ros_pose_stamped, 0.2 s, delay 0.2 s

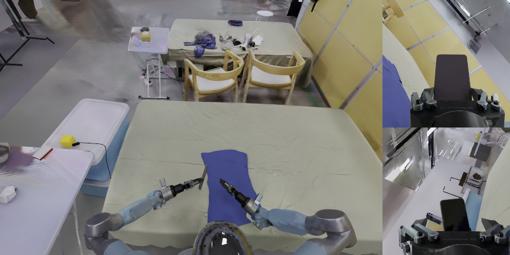R 503 -94 211, 64 76 13, 34 -12 -93, 100. L 517 7 190, 36 -92 16, -53 -6 84, 71. Camera -45 72 1269, 67 1 -74, 3 -100 2
right_pose: {position: {x: 0.5033, y: -0.0935, z: 0.2114}, orientation: {x: -0.648, y: 0.117, z: -0.373, w: 0.654}}
right_gripper: {position: 0.1001}
left_pose: {position: {x: 0.5165, y: 0.0074, z: 0.1901}, orientation: {x: 0.646, y: -0.055, z: 0.338, w: 0.682}}
left_gripper: {position: 0.0709}

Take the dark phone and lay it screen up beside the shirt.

right_pose: {position: {x: 0.5034, y: -0.0936, z: 0.2112}, orientation: {x: -0.648, y: 0.116, z: -0.373, w: 0.654}}
right_gripper: {position: 0.1003}
left_pose: {position: {x: 0.5223, y: -0.0246, z: 0.2082}, orientation: {x: 0.577, y: 0.120, z: 0.333, w: 0.737}}
left_gripper: {position: 0.0300}
